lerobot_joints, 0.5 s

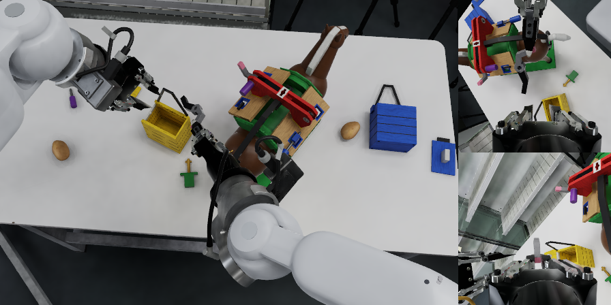R joints 94 63 -107 126 -141 28 8, 507 29 350, 76 40 -51, -24 -56 -79, 10. L joints -88 -66 120 -80 -59 -23 60, 558 112 344, 20 -34 -92, -69 62 -38, 26. Camera 184 -41 1081, 35 1 -94, 4 -100 0
{"right_j1.pos": 93.6, "right_j2.pos": 63.2, "right_j3.pos": -106.6, "right_j4.pos": 126.1, "right_j5.pos": -141.0, "right_j6.pos": 28.4, "right_j7.pos": 8.2, "right_grip.pos": 11, "left_j1.pos": -87.9, "left_j2.pos": -65.9, "left_j3.pos": 120.0, "left_j4.pos": -80.4, "left_j5.pos": -59.1, "left_j6.pos": -23.4, "left_j7.pos": 59.9, "left_grip.pos": 30}

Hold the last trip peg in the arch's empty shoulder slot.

{"right_j1.pos": 100.2, "right_j2.pos": 54.5, "right_j3.pos": -110.9, "right_j4.pos": 131.2, "right_j5.pos": -135.9, "right_j6.pos": 29.7, "right_j7.pos": 7.5, "right_grip.pos": 0, "left_j1.pos": -87.9, "left_j2.pos": -65.8, "left_j3.pos": 120.0, "left_j4.pos": -80.4, "left_j5.pos": -59.2, "left_j6.pos": -23.4, "left_j7.pos": 60.0, "left_grip.pos": 31}
